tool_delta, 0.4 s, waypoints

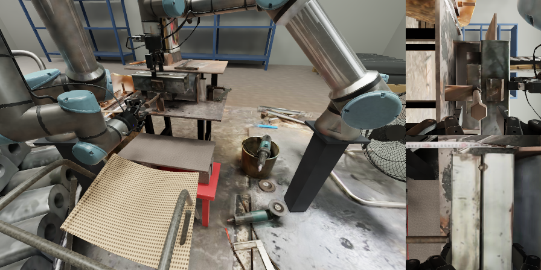R -223 201 834, 0 100 0, 21 0 98, 78. L -251 289 638, 21 -1 98, 1 -100 -1, 49. Camera 368, 0 56 83, 100 0 0

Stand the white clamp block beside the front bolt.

R500501535499499500460 L499500500501500500501
